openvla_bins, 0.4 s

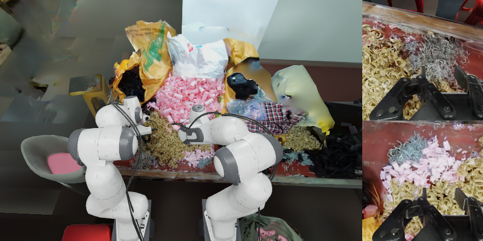R 84 158 1247, -1 65 76, -100 0 -2, 53. L -248 172 1230, 9 88 47, -98 17 -12, 54. Camera 1241, 2 -54 -84

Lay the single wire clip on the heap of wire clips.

128 129 128 128 128 128 155 128 127 128 128 128 128 156
